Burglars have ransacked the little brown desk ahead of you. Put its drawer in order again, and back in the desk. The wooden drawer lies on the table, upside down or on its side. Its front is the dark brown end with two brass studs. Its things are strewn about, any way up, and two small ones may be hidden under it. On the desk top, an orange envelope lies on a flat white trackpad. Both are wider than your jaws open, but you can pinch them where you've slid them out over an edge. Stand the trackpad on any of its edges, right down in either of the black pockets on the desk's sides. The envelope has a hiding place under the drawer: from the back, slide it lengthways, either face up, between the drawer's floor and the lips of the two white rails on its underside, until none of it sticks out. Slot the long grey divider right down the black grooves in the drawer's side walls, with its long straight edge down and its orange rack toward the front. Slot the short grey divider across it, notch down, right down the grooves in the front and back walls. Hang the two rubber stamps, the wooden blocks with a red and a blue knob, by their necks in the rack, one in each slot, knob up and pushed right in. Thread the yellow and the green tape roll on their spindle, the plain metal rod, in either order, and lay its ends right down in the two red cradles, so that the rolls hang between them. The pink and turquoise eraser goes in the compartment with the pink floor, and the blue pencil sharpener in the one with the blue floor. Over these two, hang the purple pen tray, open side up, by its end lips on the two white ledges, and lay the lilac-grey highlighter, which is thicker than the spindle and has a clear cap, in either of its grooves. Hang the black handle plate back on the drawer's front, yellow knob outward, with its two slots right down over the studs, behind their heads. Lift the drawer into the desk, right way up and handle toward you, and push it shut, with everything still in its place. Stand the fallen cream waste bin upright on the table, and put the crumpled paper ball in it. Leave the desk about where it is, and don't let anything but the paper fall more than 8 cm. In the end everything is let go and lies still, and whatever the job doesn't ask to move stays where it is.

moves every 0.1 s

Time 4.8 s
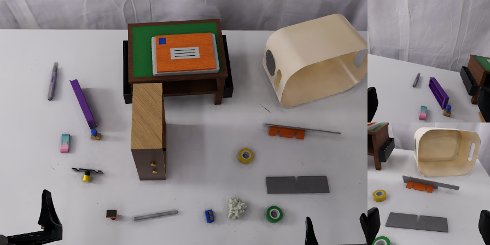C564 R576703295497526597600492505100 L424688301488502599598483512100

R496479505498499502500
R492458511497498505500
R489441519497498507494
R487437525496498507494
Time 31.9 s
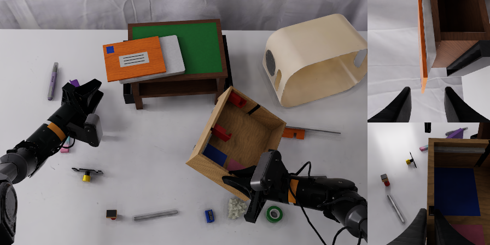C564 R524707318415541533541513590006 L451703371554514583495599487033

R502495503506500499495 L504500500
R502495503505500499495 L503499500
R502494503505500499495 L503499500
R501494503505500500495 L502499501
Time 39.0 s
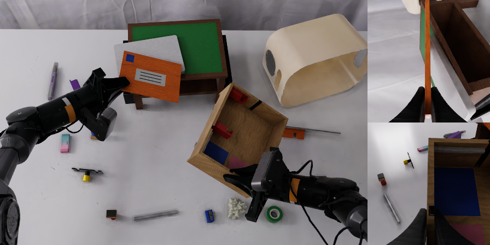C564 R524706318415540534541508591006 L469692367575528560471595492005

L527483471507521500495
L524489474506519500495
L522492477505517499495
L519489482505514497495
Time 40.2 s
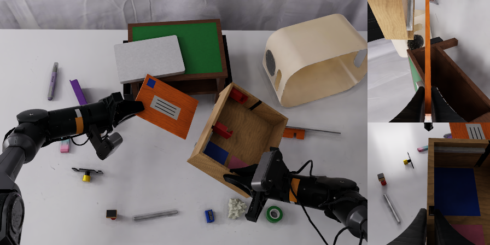C564 R524706318415540534541508591006 L477701357584536541459591502005

L511477493504506493495
L510476494504506492495
L509476495504506492495
L509475495504505492495
L509475495504505492495
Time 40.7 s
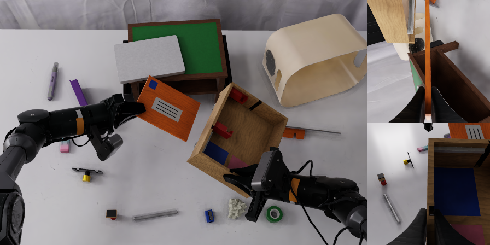C564 R524706318415540534541508591006 L478701356585535539460592503005

L507477497504504493495
L506480498503503495495
L503485499503502497495
L501491500
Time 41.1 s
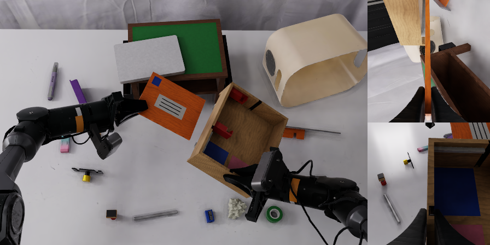C564 R524706318415540534541508591006 L479696355588530537465593507005

L501495500
hold
hold
hold
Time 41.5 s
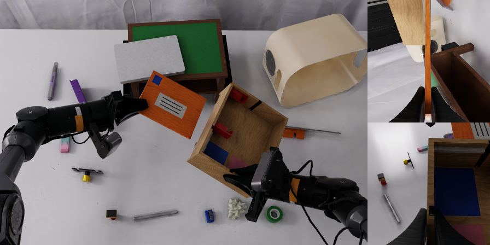C564 R524706318415540534541508591006 L480695355588529537465594508005

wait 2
L503500500499502501495
L506500500498504502495
L508500499498505503495
L508504497497506503495
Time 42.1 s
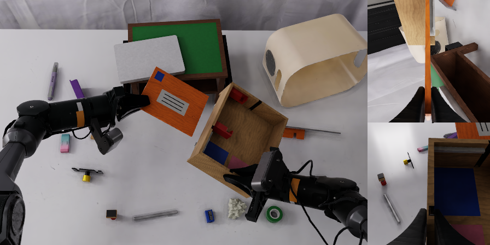C564 R524706318415540534541508591006 L481693356589530535465593509005

L505508496497504502495
L502509497497503502495
L501510498498502502495
L501510498
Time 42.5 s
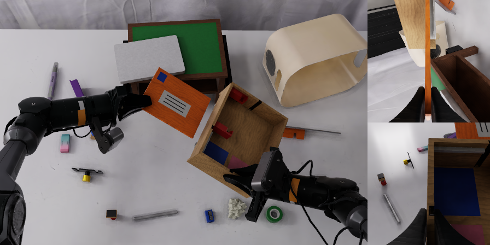C564 R524706318415540534541508591006 L482693356589531533464593509005

L501509498
L501507499
L500505499
L500502499
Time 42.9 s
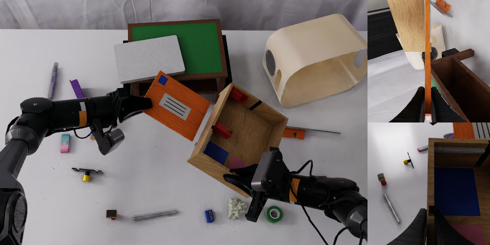C564 R524706318415540534541508591006 L482695355589533531463593508005

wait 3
L502502500
L505503499
L505503499
L504503499
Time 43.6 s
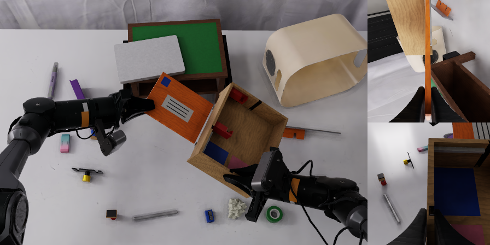C564 R524706318415540534541508591006 L484695355590533530463592509005

L504504499
L505504499
L506505499
L504503500
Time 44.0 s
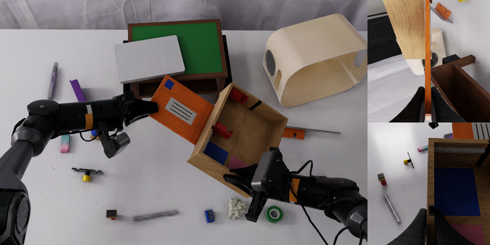C564 R524706318415540534541508591006 L486696354590533530463593509005

L504503499
L505503499
L506503498
L506504498
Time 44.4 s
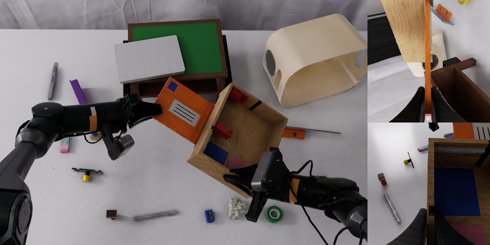C564 R524706318415540534540508591006 L488697353590533529464593508005

L506503498
L505503498
L505503498501498500495
L505502498
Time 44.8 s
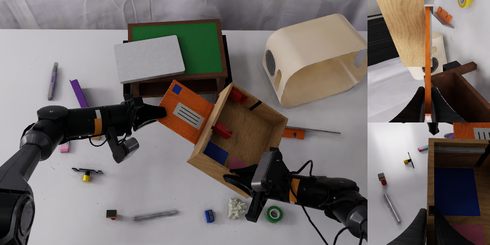C564 R524706318415541534540508591006 L490698352590532529464593508005

L504502499
L505502498
L505502498
L505502498
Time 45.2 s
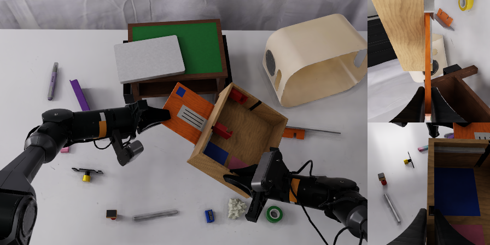C564 R524706318415541534540508591006 L492699351590532529464593508005

L505502498
L505502498
L504502499
L504502499
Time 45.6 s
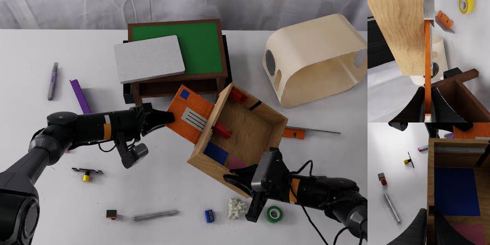C564 R524706318415541534540508591006 L494700350590532529464593508005

L505502498
L504502498
L504502498
L504502498
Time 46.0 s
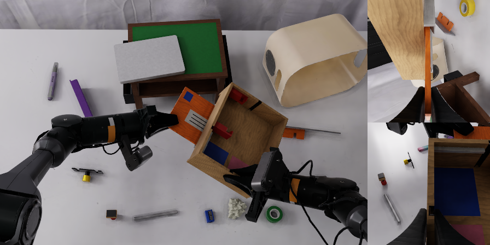C564 R524706318415541534540508591006 L496701349590532529464593508005

L504502498
L505503498
L505503498
L504503498
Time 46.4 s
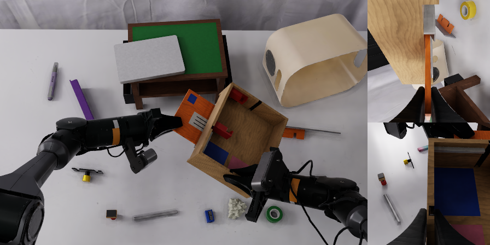C564 R524706318415541534541508591006 L499702348590532529464593508005

L505504498
L505504498
L505504498
L505504498
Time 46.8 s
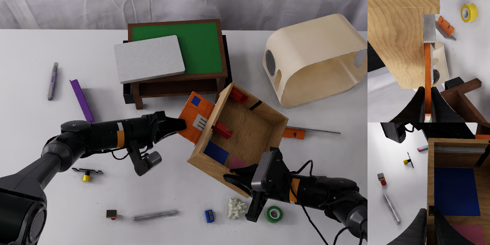C564 R524706318415541534541508591006 L501703347590532530464593509005

L505504498
L505504498
L505504498
L505504497
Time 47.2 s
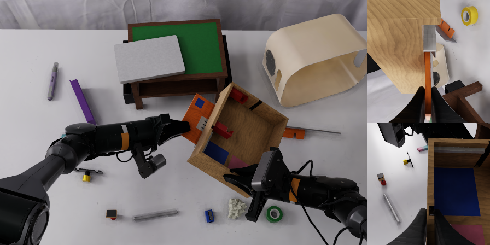C564 R524706318415540534541508591006 L503703346590532530464593509005

L505504498
L505504498
L505505498
L505505498
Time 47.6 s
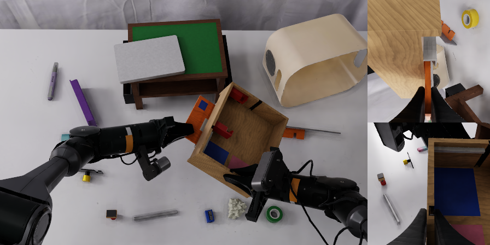C564 R524706318415540534541508591006 L505704345590532530463593509005

L505505497499499500495
L506505497
L506505497
L503504498
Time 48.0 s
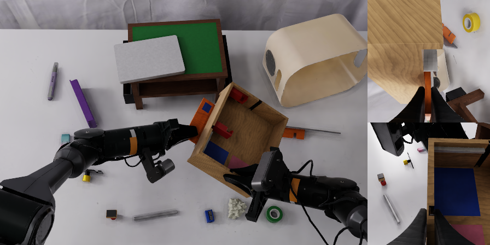C564 R524706318415540534541508591006 L507705344590532530464593509005

L501503499
L500503500
L500503500
L499503500
L499503500
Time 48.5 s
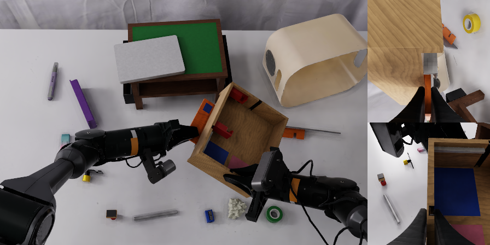C564 R524706318415540534541508591006 L507705343590532530464593508005

L499503500
L499502501
L499502501
L499502501
L499502501
L499502501
L499502501
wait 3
L499501501500500500514
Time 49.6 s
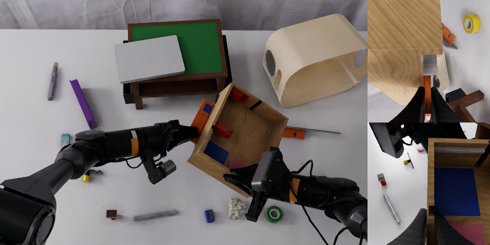C564 R524706318415540534541508591006 L507705343590532530464593508007

L499501500500500500507
L495498502500500500509
L492494503
L484490508
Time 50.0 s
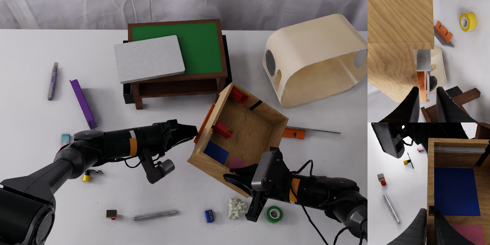C564 R524706318415540534541508591006 L505707344589534531463592507017

L478486510
L486485516499508499493
L496487520497514499493
L505492521494518500486
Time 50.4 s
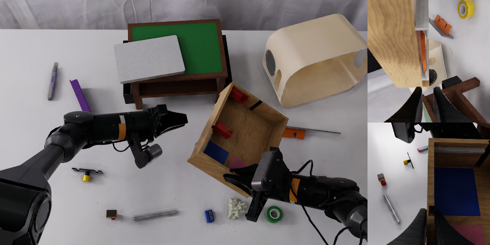C564 R524706318415540534541508591006 L501704352591534525463593508006

L508497519492519501489
L511499509494514501500
L512500499496509501500
L513500493498505500500
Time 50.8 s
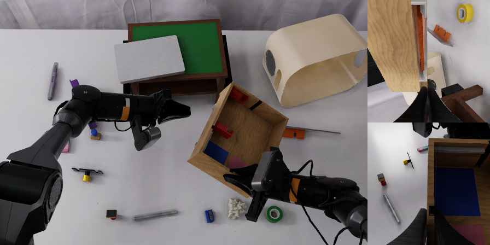C564 R524706318415540534541508591006 L504705356592536512463593507000

L514499491499504499500
L514499491500503499500
L514500492
L513501493
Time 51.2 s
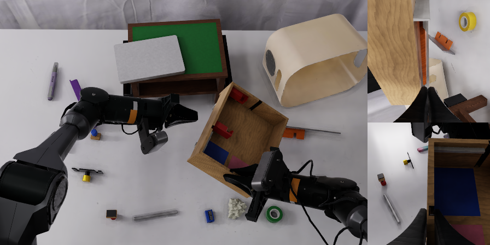C564 R524706318415540534541508591006 L508707354593536509463593507000

L513502493
L509501495
L509500496
L508500496
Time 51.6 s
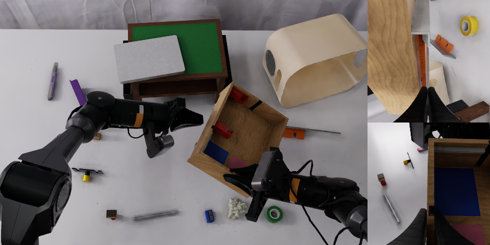C564 R524706318415540534541508591006 L511708352593536509463593508000

L509500496
L509501495
L509501495
L509501495
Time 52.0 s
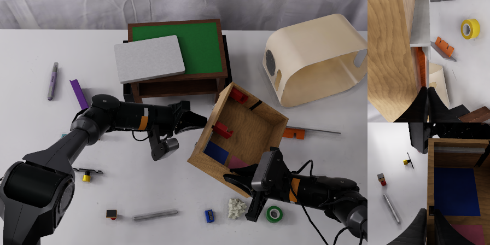C564 R524706318415540534541508591006 L513709351593536509463593508000

L507500496
L504498497
L502498498
L502497499
L502497499
L502497499
L502497499
L501497499
L501498499
L501498500
L500498500
L500498500
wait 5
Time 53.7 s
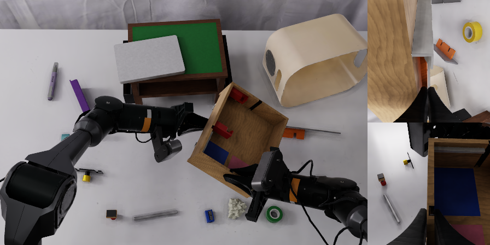C564 R524706318415540534541508591006 L515709350593536509463593508000

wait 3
L488494505500500500514
L475489511500500500508
L477489510
L474485511499499499500
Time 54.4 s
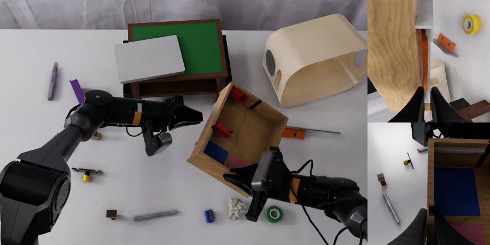C564 R524706319415540534540508591006 L509706354593535509465593506007

L472485510498497499500
L478488507
R496502497498505497495 L479484506496494498505
R493504495498509494495 L481482504493492497505
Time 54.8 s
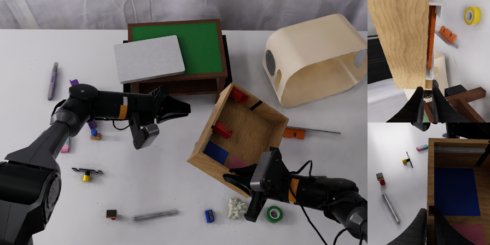C564 R524706318417542536543508590006 L502702357594533512466594501010

R492504494498511492495 L481481503492491496500
R496502497498509495495 L486488501494493497500
R497502500498509496495 L488490501494494497500
R497502501498508497495 L490491501495494497500
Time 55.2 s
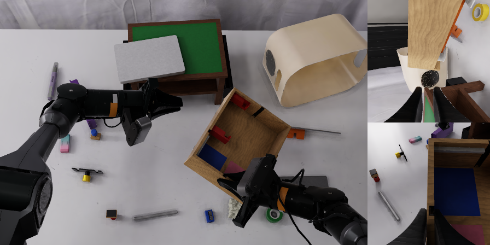C564 R521708316423549542551507586006 L498698357594531517470595492011

R497502501498508496495 L489491501495494497500
R497501501499507497495 L490491501496494497500
R498501501499506497495 L490492501496495497500
R498501501499506497495 L491493501496495497500
